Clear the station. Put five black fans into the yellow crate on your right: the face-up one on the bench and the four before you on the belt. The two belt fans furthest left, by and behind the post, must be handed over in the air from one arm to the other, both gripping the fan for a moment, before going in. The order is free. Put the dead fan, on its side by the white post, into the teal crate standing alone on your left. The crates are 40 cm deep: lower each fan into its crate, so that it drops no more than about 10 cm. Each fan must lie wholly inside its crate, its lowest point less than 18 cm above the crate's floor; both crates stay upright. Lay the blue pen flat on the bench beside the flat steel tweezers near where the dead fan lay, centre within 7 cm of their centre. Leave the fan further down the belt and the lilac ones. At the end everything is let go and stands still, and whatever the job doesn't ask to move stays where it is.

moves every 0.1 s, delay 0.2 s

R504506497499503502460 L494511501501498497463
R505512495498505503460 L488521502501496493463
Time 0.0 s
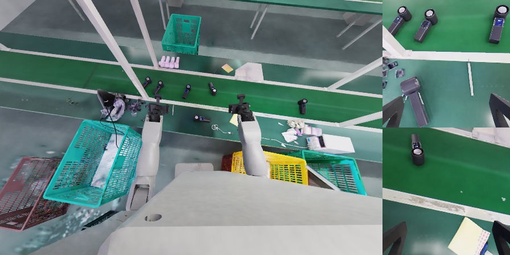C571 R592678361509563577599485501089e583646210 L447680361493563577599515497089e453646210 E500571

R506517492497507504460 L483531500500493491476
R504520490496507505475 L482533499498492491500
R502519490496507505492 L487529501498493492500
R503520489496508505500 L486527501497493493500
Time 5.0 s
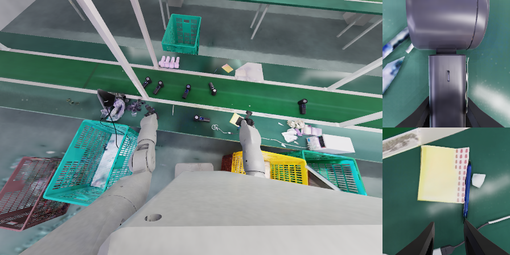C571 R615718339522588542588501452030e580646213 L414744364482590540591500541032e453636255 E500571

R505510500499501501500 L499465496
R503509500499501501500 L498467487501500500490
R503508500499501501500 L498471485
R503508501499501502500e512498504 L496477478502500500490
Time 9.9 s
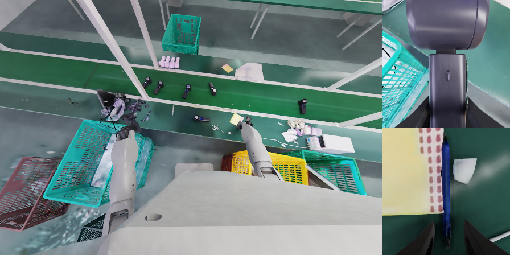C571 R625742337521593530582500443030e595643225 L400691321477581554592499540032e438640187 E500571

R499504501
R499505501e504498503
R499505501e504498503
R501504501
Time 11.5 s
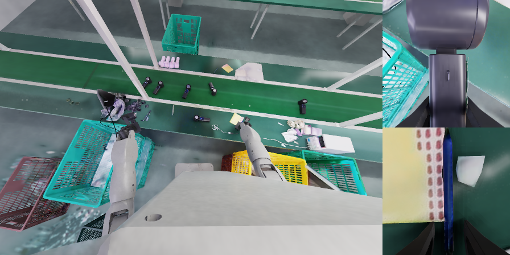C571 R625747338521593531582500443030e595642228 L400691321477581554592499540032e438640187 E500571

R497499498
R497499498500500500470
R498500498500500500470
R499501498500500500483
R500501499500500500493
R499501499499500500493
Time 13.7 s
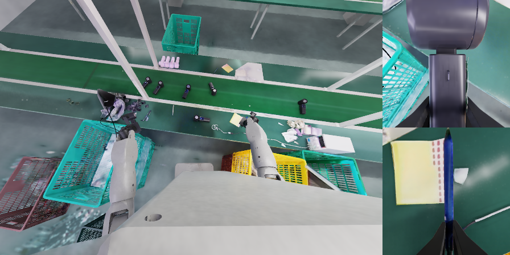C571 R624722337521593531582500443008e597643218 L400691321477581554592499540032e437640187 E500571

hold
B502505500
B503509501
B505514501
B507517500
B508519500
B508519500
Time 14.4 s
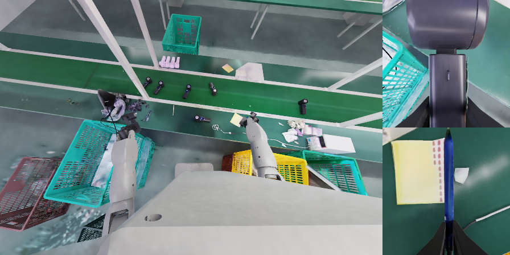C571 R615721340521593531582500443008e587642220 L390690324477581554592499540032e428639189 E500571

B508519500
B508519500
B508519500
B508519500
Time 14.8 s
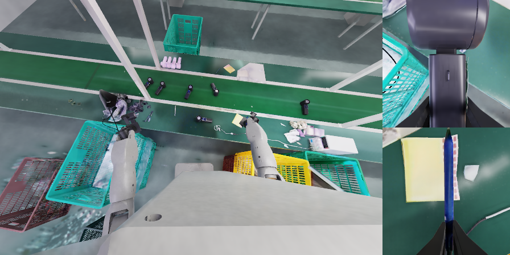C571 R619725339521593531583500444008e594646218 L395693319476581553591499542032e435643185 E500571

B508519500
B509519500
B509519500
B509519500
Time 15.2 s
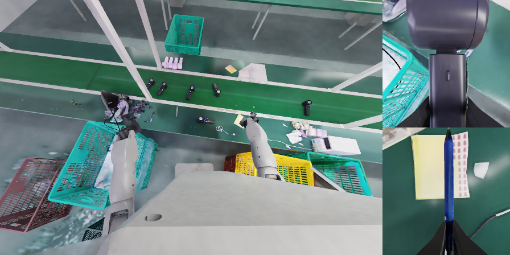C571 R624726338521593531582500443008e597647218 L399694321477581554591499541032e438644186 E500571

B508519500
B508519500
B508519500
B508519500
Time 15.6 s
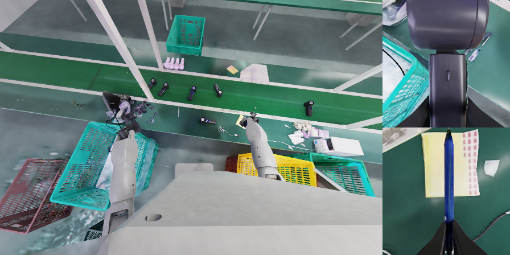C571 R620725335521593531582500443008e593646215 L395694318477581554591499541032e434643184 E500571

B509519500
B509519500
B509519500
B508519500
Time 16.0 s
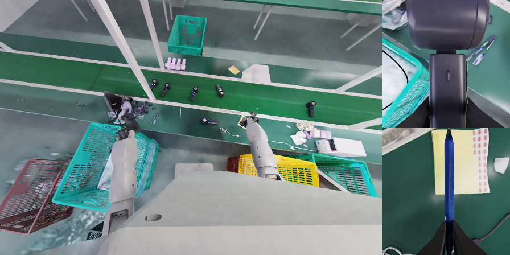C571 R622726340521593531582500443008e595647220 L397695323477581554591499541031e436644188 E500571

B508519500
B508519500
B508519500
B508519500
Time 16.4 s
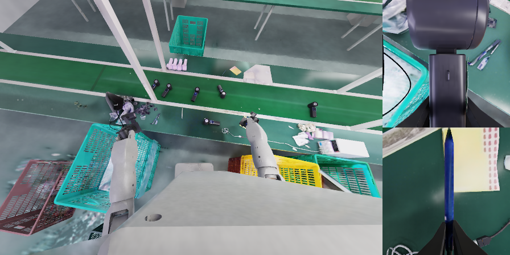C572 R624725333522593530581500442008e596646213 L400693319478581554592499539031e436643184 E500571

B508519500
B509519500
B509519500
B509519500
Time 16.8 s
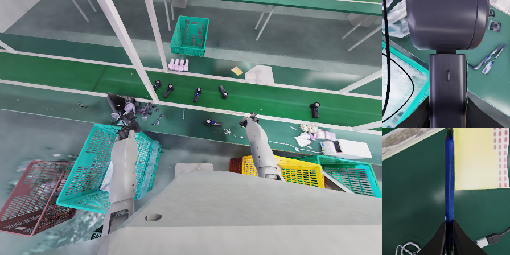C571 R622718335521593531582500443008e595639216 L398687319477581554591499540031e436636184 E500571

B508519500
B508519500
B508519500
B508519500
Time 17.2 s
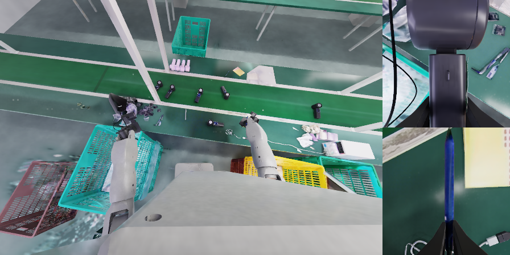C571 R616723341521593531583500444008e590644221 L392692322477581554591499542031e432641188 E500571

B508519500
B509519500
B509519500
B509519500
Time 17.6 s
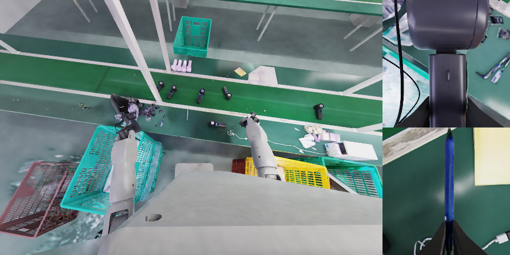C571 R620723337521593530582500442008e592644218 L395691322478581554592499540031e432641187 E500571

B508519500
B508519500
B508519500
B508519500
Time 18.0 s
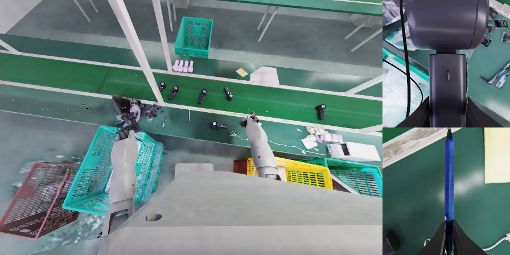C571 R621724335521593531582500443008e593645215 L396692319477581554592499540031e434642184 E500571

B508519500
B508519500
B509518500
B509518500
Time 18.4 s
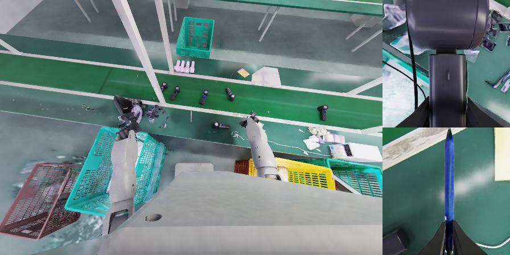C571 R615728337521593531583500444008e590649216 L391696317477581554591499542031e431646183 E500571

B509518500
B508519500
B508519500
B508519500
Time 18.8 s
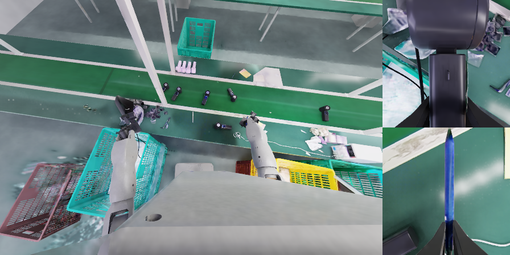C571 R622728340521593531583500444008e596649220 L398697321477581554591499542031e437646187 E500571

B508519500
B508519500
B508519500
B508519500
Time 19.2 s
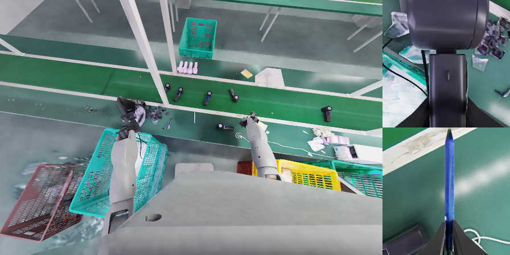C571 R623725335521593531582500443008e596646215 L398693318477581554591499541031e437643183 E500571

B509519500
B509519501
B509519500
B508519500
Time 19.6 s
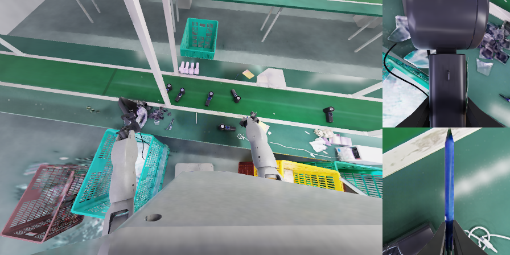C570 R621723337521593530582500442008e593644217 L396692322477581554592499540031e434642187 E500571

B508519500
B508519500
B508519500
B509519500
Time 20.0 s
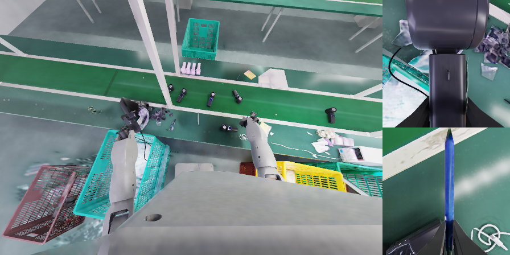C570 R618722334522593530581500442008e590643215 L393690320478581554592499540031e430640185 E500571

B509519500
B507514500
B505510500
B503505500
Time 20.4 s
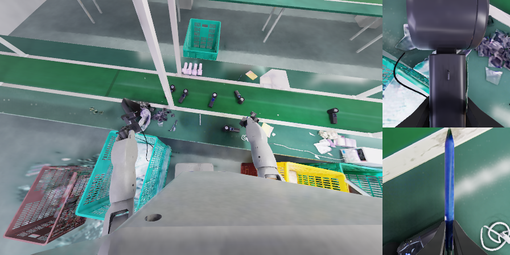C571 R617723335522593530582500442008e589644215 L392691321478581554592499540031e429641185 E500571

hold
hold
hold
R495500501500499500493 L494504490502497499490
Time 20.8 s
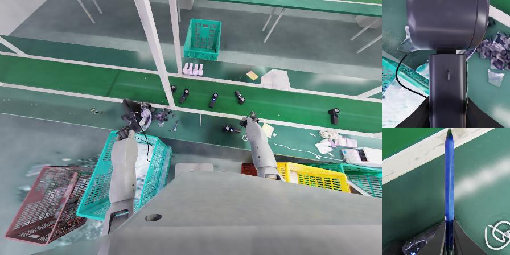C571 R624722337522593530582500442008e596643217 L400691322478581554592499540031e437641187 E500571

R489500501 L487509480503495499490
R485501502500498500493 L482513469503493499490
R483501502500497500493e503499498 L484519463501493498490e498490470
R484501502e505499498 L486517466501493498490e496490473
R486500502501498500493 L483515467500494499490
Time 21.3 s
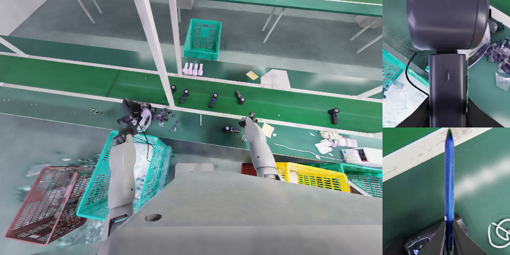C571 R621723337521593530582500443008e596643217 L394693316474578557589496546031e438639181 E500571

R491498502501498499493 L480513466500493500490
R488499502 L480513466500492499490
R490500502500498500493 L491512476500495498490
R488501501500498500493e503499501 L493513475499496498490e500493485
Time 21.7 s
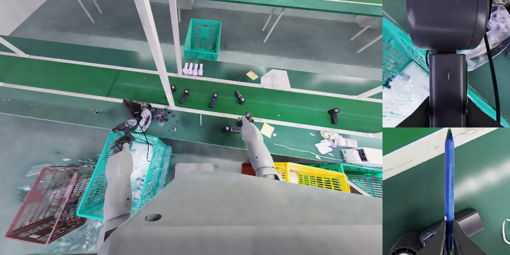C571 R615723338519593532584501446008e596643217 L386697304470578555584494554031e438636173 E500571

R483500502500497500493e503499501 L489512471499495499490e499492482
R480501502500496500493 L482512465498494500490
R490499503 L485509473498495501490
R490498504500499500493 L489511473497495499490
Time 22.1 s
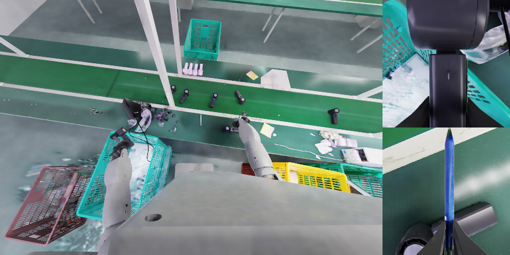C571 R608725338518593532586501450008e596643217 L383701295469579553580491560031e440634167 E500571

R484499504500498500493 L490512471497494498490
R480500504500497500493 L488513466497494498490
R483500503 L489510472497496500490
R484500503500498500493 L490510472496496500490
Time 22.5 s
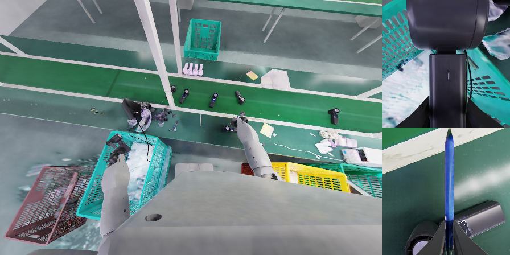C571 R604725339518593532588500452008e595644217 L377704285465580549575492566031e441633163 E500571

R483500503500497500493e501499503 L489512468495494499490
R480499504500497500493e501499503 L486511464494493499490
R486499503 L491510473495496499490
R490499503501498499493 L493511471494496499490
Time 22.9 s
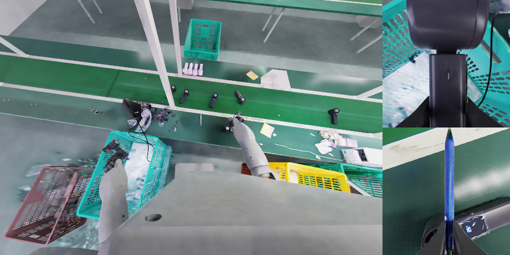C571 R596725339516593533589500455008e593644218 L372707274462582542570496571031e443631159 E500571

R487499504501498499493 L491511467493495499490
R481500504500497500493 L488511462493494499490e500494490
R486500503 L493509473495496499490e497494491
R485500503500498500493 L493511471493496499490
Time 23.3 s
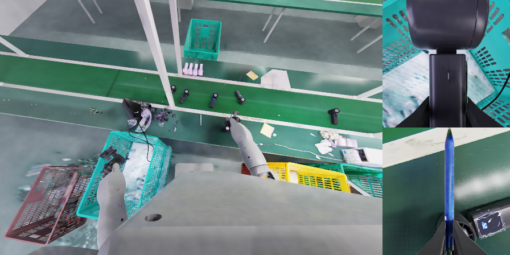C571 R591725340515593534591500458008e593644219 L368710263460585534565501576031e444630157 E500571

R483500503500497500493 L489513468492496499490
R479500504500496500493 L488514466492495498490
R484500503 L492511474494496499490
R485500503500498500493 L496518478494497498490
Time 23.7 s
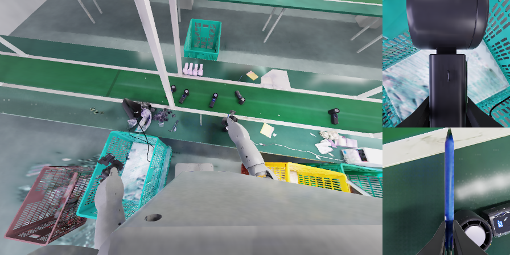C571 R585725342514593535592501461008e591644220 L365715252459588524560506579031e444629155 E500571

R483500502500497500493 L498526479494498495490
R479500503500497500493 L497532476493497495490e488500504
R484500502 L497522483494498497490e488498502
R483500503500498500493 L496522489496499497490
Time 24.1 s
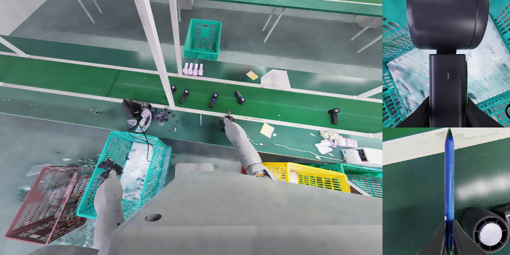C571 R579725342513593535593501464008e589644221 L363722243461591516557510582031e443629155 E500571

R483501503500497499493 L499528494497500495490
R481501503501496500493e497500506 L500536495497500494490
R484500503e499499504 L500526495497500496490
R487500502500498500493 L501525498498500496490
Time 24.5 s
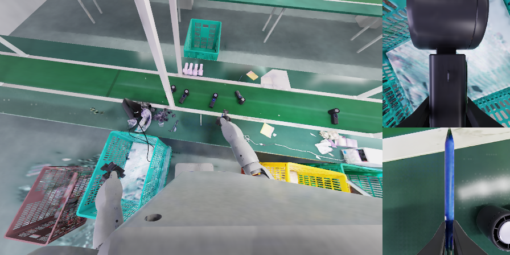C571 R572726343512593535595500468008e587645222 L362732238467594510556511582031e439629158 E500571

R485500503500498500493 L503530500499500496490e484503514
R481500505500497500493 L501536502499500495490e481504519
R483499504 L499524500498500496490
R483500503500498500493 L497523498498500497490
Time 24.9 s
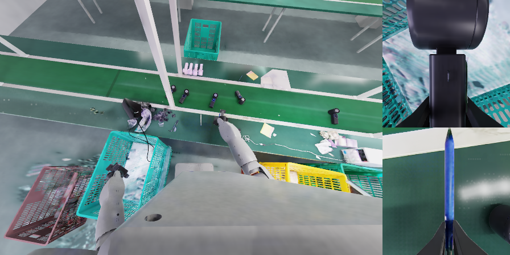C571 R567726344511593536596500471008e586645223 L364744237473596508557509582031e436631163 E500571

R482500503500497500493 L501529499498500495490
R480501503500497500493 L501537500498500494490
R484499503 L501526500498500496490
R484499503500498500493 L500524501499500497490
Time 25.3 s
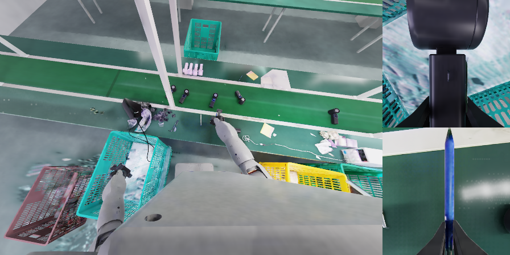C571 R561727345509593536597500474008e583645225 L365756236480598506557507582031e432633170 E500571

R482500503500497500493 L500529500499501496490
R479501504501496500493 L500537498497500495490
R484500503 L499524500498500496490
R484499503500498500493 L499523503499500496490
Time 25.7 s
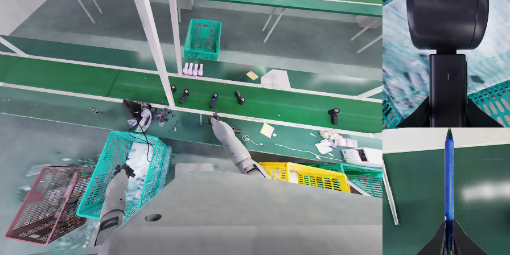C571 R554727345508593536597500477008e581645227 L367768236486599504557505582031e429636180 E500571

R482500503500498500493 L500529502499501495490
R479500505500497500493 L497531497497500496490
R484499503 L498521502498500497490
R492499502 L497510503
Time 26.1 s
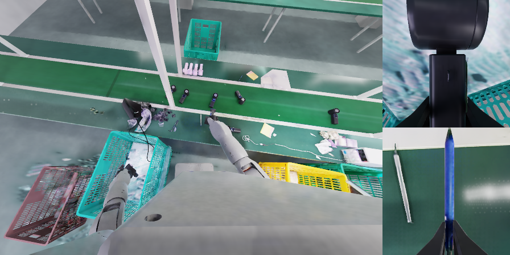C571 R548728346507593537598500481008e578645228 L369779235493600502558502582031e426638194 E500571

R488500502500498500493 L497509505500500499490
R490501502 L498511500
R493499502 L498510497498499498490
R485499502501498500493 L501516499e494504553
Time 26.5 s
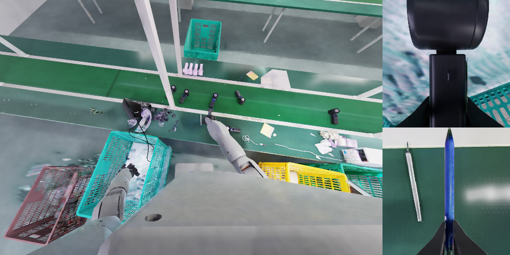C571 R544728347506593537598500483008e576645230 L369785236495600502558501582031e424639208 E500571

R488500502 L498514503499500497490e493509537
R487502502500498501493 L498515505
R480505502500497501493 L498522501499500498490
R473506503500495500493 L500527494
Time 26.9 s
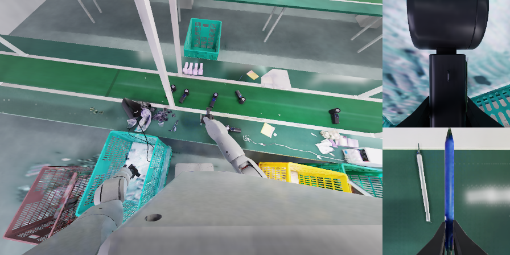C571 R528727346504592538599500487008e566648229 L360790230498600501556501583031e414641219 E500571

R478506502500497500493 L501523494498500498490
R477506502500497501493 L500522495
R479504503500497500493 L499520495
R479504504500497500493 L499519495
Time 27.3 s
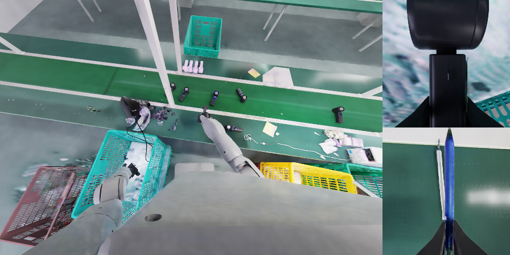C571 R524717347504593537600500491008e565643230 L362785235499600501557500582031e415636223 E500571

R486504503 L499514495
R486503502500498501493 L499512496
R489503502 L499510498
R490503502500499500493 L499510499
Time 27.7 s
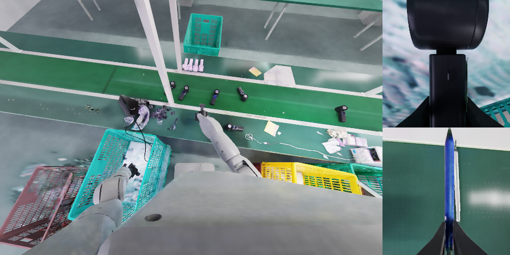C571 R521713352503593538600500493008e564644235 L364787239499600500558500582031e416637227 E500571

R489501502500498500493e500510504 L500510499
R489502501e501509504 L501510500
R491502502 L501509500
R494502503501499500493 L500509500
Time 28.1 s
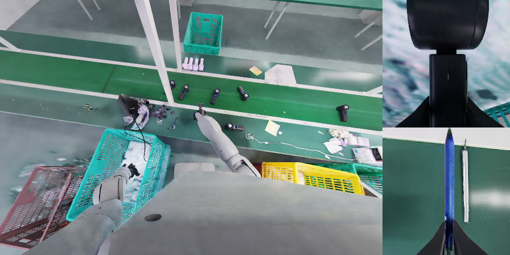C570 R514712355501593537600500496008e562644239 L363787239499600500557500582031e416637228 E500571

R496502502 L500507500
R498502501 L500505500
L500503500
L500502500
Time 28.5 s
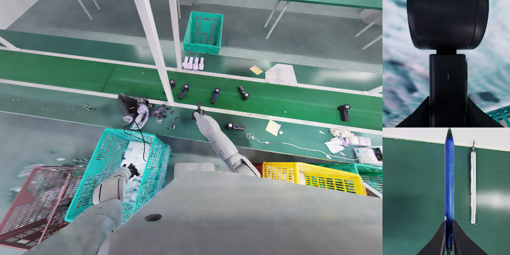C570 R517712351501593538600500497008e566646235 L367789236499600500557500582031e420639224 E500571

L501502501
L500502500
L500502500
L500502500
L500502500
L501502500
L500502500
L500502501
L500502500
L501502500
L501502500
L501502500
L500502500
L501502500
L501502500
L500502500
L500502500
L500502500
L500502500
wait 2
L500502500
R499507501500496500493
R499512501500493500493
R501517502499489499493
R507523502499487498493
R510527505500489498493
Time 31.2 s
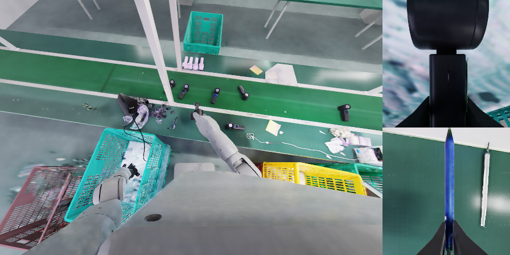C570 R513713351496592538600502504008e568646237 L367789235499600500557500582031e420639224 E500571

R511528506501492498493e525494522
R508526504500496499493e517495519
R506523504
R508516507
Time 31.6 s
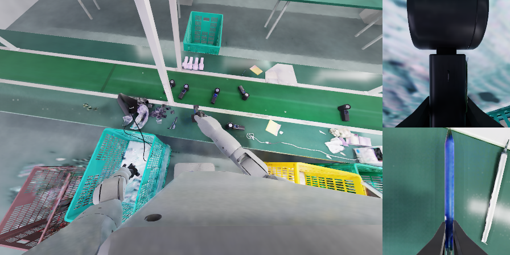C570 R514723351492593536598501519008e575644243 L367789235499600500557500582031e420639224 E500571

R502512503
R500508500500500499518 L500502500500500500532
R499504500501500500518e503500504 L500502500500500500532
R498503499500500500515e504500503 L500502500500500500529
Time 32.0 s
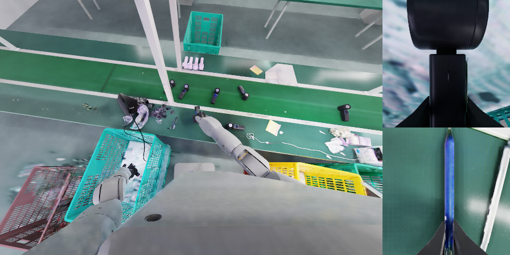C570 R517728352493593536598500519009e577643247 L367789235499600500557500582032e420639224 E500571

L500502500500500500509
R504502501
R504503500
R502503499
